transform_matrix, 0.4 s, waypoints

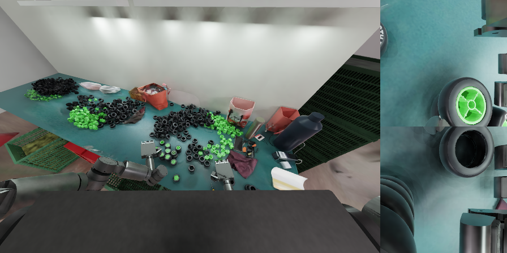R 321 -211 25, 0 1 -100, -86 50 1, 55, tips -59 -59 141, -73 -122 139, -49 -141 138, -6 -90 64. L 474 296 49, 1 0 -100, 70 71 1, 54, tips -58 79 131, -66 139 126, -45 168 130, -11 105 32. Base. Camera 59 -1 829, 66 -1 -75, 0 -100 0
right matrix: -0.504 -0.864 -0.002 0.321 -0.864 0.504 0.011 -0.211 -0.008 0.008 -1.000 0.025; gripper: 0.055; thumb: -0.059 -0.059 0.141; index: -0.073 -0.122 0.139; middle: -0.049 -0.141 0.138; ring: -0.006 -0.090 0.064
left matrix: -0.711 0.703 0.009 0.474 0.703 0.711 0.000 0.296 -0.007 0.007 -1.000 0.049; gripper: 0.054; thumb: -0.058 0.079 0.131; index: -0.066 0.139 0.126; middle: -0.045 0.168 0.130; ring: -0.011 0.105 0.032
base: 0.000 0.000 0.000

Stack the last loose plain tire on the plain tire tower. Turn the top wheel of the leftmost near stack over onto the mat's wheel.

right matrix: -0.499 -0.867 0.001 0.321 -0.867 0.499 0.002 -0.211 -0.002 0.000 -1.000 0.021; gripper: 0.057; thumb: -0.059 -0.060 0.141
left matrix: -0.712 0.702 0.009 0.474 0.702 0.712 0.001 0.296 -0.006 0.007 -1.000 0.047; gripper: 0.057; thumb: -0.058 0.080 0.131; index: -0.065 0.137 0.125; middle: -0.045 0.166 0.129
